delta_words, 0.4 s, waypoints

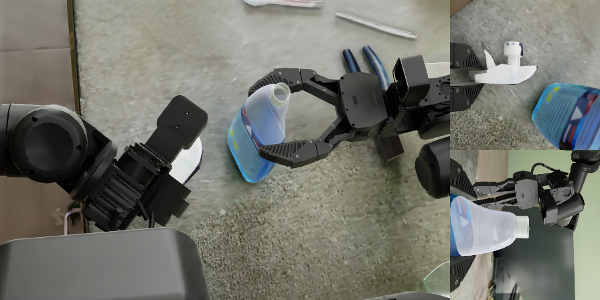R 186 933 403, -98 14 -16, -16 0 99, 79. L 73 1016 321, 18 95 25, 81 1 -59, 18. Camera 1056, 14 92 36, 99 -15 0

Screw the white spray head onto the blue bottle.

R left 1 up 3 away 2 cw 5 close 40 L left 4 up 27 near 3 tipnear 1 ccw 2 tipright 5 close 18
